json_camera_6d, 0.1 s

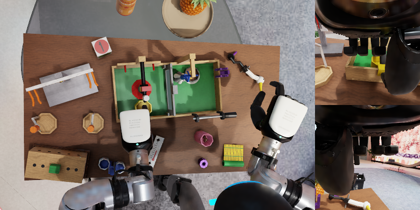R 314 -46 780, 17 -66 74, -44 62 65, 28, tips -30 -75 204, -28 -119 215, -11 -72 124, 12 -75 124, 33 -86 130. L -36 41 835, 7 -27 96, -9 -96 -26, 17, tips 3 85 197, 4 120 205, 10 76 122, 32 81 120, 54 87 122. Camera 1016, 18 4 -98
{"right": {"position": [0.314, -0.046, 0.780], "rotation": [0.884, 0.432, 0.179, -0.435, 0.620, 0.653], "gripper": 0.028, "thumb": [-0.030, -0.075, 0.204], "index": [-0.028, -0.119, 0.215], "middle": [-0.011, -0.072, 0.124], "ring": [0.012, -0.075, 0.124], "little": [0.033, -0.086, 0.130]}, "left": {"position": [-0.036, 0.041, 0.835], "rotation": [-0.993, 0.064, 0.095, -0.087, -0.961, -0.264], "gripper": 0.017, "thumb": [0.003, 0.085, 0.197], "index": [0.004, 0.120, 0.205], "middle": [0.010, 0.076, 0.122], "ring": [0.032, 0.081, 0.120], "little": [0.054, 0.087, 0.122]}}

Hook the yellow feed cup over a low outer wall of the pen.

{"right": {"position": [0.314, -0.046, 0.780], "rotation": [0.884, 0.432, 0.180, -0.436, 0.619, 0.653], "gripper": 0.033, "thumb": [-0.030, -0.075, 0.204], "index": [-0.028, -0.119, 0.214], "middle": [-0.011, -0.072, 0.124], "ring": [0.012, -0.075, 0.124], "little": [0.033, -0.086, 0.130]}, "left": {"position": [-0.036, 0.045, 0.839], "rotation": [-0.993, 0.067, 0.095, -0.088, -0.964, -0.250], "gripper": 0.000, "thumb": [0.003, 0.085, 0.197], "index": [0.004, 0.119, 0.205], "middle": [0.010, 0.076, 0.122], "ring": [0.032, 0.081, 0.120], "little": [0.054, 0.087, 0.122]}}
